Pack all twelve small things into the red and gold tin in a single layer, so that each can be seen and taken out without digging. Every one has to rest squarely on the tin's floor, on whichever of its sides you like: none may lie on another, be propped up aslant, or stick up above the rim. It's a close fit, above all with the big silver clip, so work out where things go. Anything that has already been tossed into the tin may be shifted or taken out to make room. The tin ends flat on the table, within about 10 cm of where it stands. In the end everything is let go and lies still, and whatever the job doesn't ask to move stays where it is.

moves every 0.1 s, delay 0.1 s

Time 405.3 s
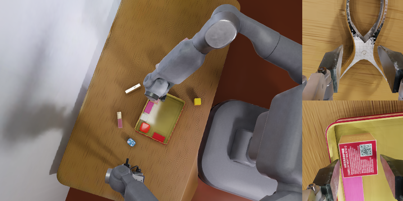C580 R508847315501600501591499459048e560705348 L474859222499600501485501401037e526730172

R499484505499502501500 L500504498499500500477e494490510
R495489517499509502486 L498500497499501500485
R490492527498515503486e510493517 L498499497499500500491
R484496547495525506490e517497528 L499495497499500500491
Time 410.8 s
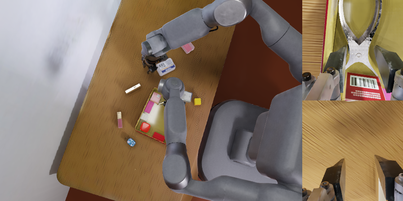C580 R497844348484598491549500413035e569701361 L525860310499600500476500403032e525748226

hold
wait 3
L500495500
L500491500
L499483500
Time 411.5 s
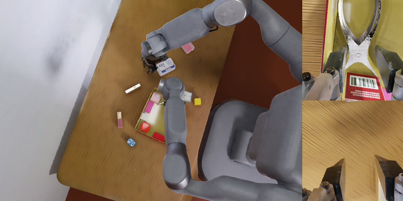C580 R497844348484598491549500413035e569701361 L525858310500600500475500403032e524747226

L498478499500501500500
R496498495 L488473494501506501500
R491497490 L480470489502512501500
R479497476 L464475479503519501500
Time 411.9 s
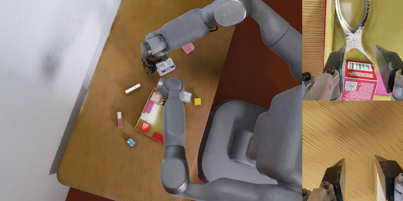C580 R496843346484598491549499413035e567702359 L521849307500600501467501406032e522742220

R470498466 L455481473504524501500
R466500459 L447488464504527503506e494483459
R466502461 L445492462504529503506
R475503471 L447497461504530503500
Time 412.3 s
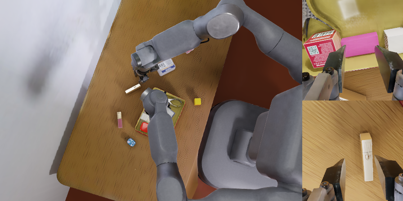C580 R484843332484598491549500413035e562705351 L504844297500599510435508424036e519730211

R484504481 L432496451503535506500e500411521
R493503494 L421498436502538507500e503440507
R498502498 L418498431501542507500e503462500
L425499433500540506500e502479498
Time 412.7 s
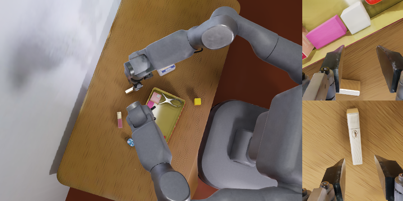C580 R479843327484598491549500413035e559709346 L484844288497598519412506454037e518712213

L434501437499536506500e501493497
L452502451498525505500
L470502472499510503500
L492502496501504501500
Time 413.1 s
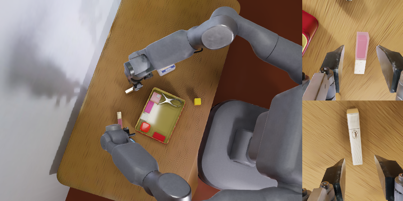C580 R480844327484598491549500413035e559709346 L465844271499598520401501489037e518709212

L497502497
hold
hold
hold
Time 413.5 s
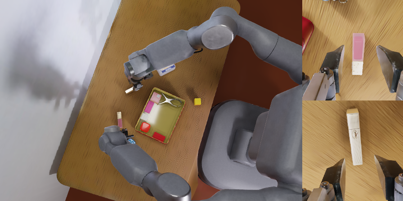C580 R480844327484598491549500413035e558710346 L465845270498598520401500489037e518710212

hold
R500505501
R500510502
R500519501
R500524501
R502526500
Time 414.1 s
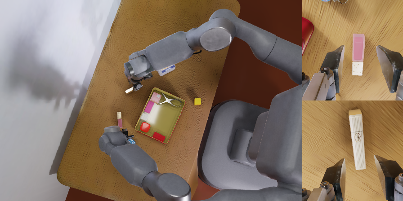C580 R479850327484598490549499413035e558714345 L465845270498598520401500489037e518710212

R501525501
R501520500500500500493
R501515500500501500493
R500508500500500500475
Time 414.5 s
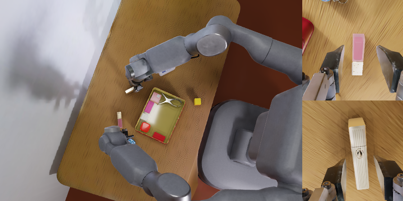C580 R480858328484598491548499412030e557720343 L465845270498598520401500489037e518710212

R499503499500500500479
R499500500500500500486
R500500500500500500494
R500495500500499500493
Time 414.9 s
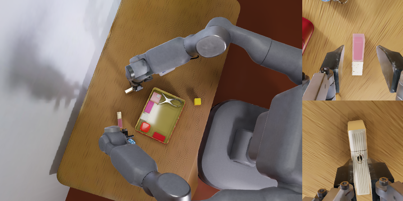C580 R479858328484598490548499412016e557721343 L465845270498598520401500489037e518710212

R500491499500499500493
R501478500e504483510
R501468501500501500490e506475513
R508464494500507500490
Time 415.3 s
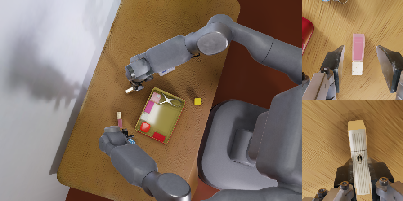C580 R480852328485598491548499412016e559716346 L465845270498598520401500489037e518710212

R517467488500511500490
R535475477499516499490
R545481473499522499490
R556488465499525498490
